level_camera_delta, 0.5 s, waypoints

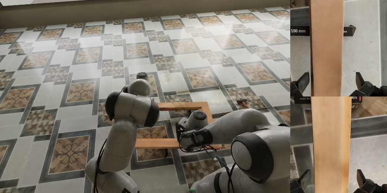R 263 1016 416, -1 100 0, 0 0 100, 89. L -31 1019 742, 1 100 2, -2 -2 100, 89. Camera 1091, -2 77 63, 100 2 0

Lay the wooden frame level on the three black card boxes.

R500395495500500499501 L500395490497501500500
